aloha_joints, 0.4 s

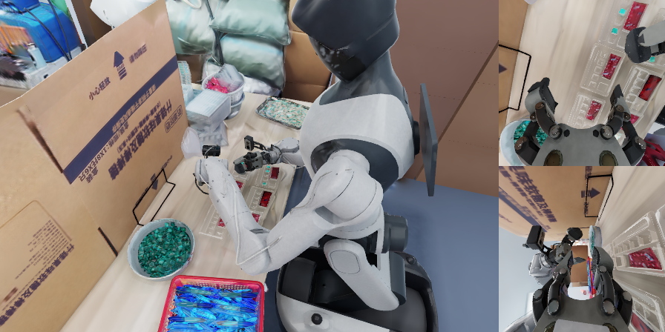R joints -104 -100 102 -101 -8 -12 48, 393 -110 128, 82 57 -5, -4 -2 -100, 34. L joints 48 -72 -43 -89 54 -26 -62, 447 -15 127, 25 -52 -82, -94 -34 -7, 104. Camera 75 693 1027, 21 -66 -72, -95 -30 -1
[0.832, -1.262, -0.744, -1.558, 0.942, -0.458, -1.088, 0.87, -1.817, -1.749, 1.774, -1.759, -0.134, -0.208, 0.839, 0.28]

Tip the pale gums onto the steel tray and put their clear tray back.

[0.849, -1.234, -0.746, -1.579, 0.938, -0.474, -1.070, 0.96, -1.817, -1.749, 1.773, -1.758, -0.134, -0.209, 0.838, 0.28]
